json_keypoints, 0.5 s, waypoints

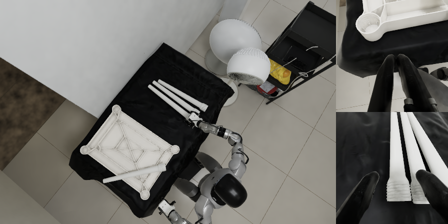R 413 -195 79, 81 4 -58, 13 -99 10, 60. L 143 306 63, 72 5 -69, 4 -100 -3, 0. Camera 279 118 1455, 18 -16 -97, -68 -73 0
{"right": {"points": [315.4, -200.4, 149.0, 408.0, -155.5, 75.4, 418.0, -234.6, 83.4]}, "left": {"points": [56.2, 300.7, 145.3, 143.4, 296.3, 62.3, 142.6, 316.2, 62.9]}}

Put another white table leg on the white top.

{"right": {"points": [312.1, -193.7, 87.2, 405.7, -150.7, 13.5, 413.9, -230.5, 21.5]}, "left": {"points": [56.0, 300.6, 145.3, 143.1, 296.1, 62.2, 142.4, 316.0, 62.8]}}
